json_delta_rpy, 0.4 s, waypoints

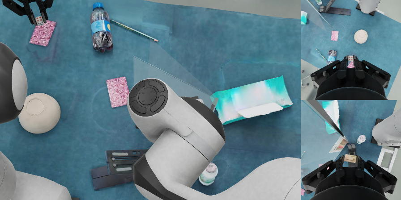R 185 -61 179, 6 -17 -98, -98 -21 -3, 43. L 463 293 219, -27 -12 -95, -40 91 0, 16. Camera -113 -34 1219, 35 3 -93, 8 -100 0

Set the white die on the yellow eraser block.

{"right": {"position": {"x": 18.3, "y": 64.3, "z": 43.9}, "rotation": {"roll": 10.9, "pitch": 5.1, "yaw": 2.1}, "grip": 0.04}, "left": {"position": {"x": 0.0, "y": 0.3, "z": 0.0}, "rotation": {"roll": 0.0, "pitch": 0.0, "yaw": -0.1}, "grip": 0.00}}
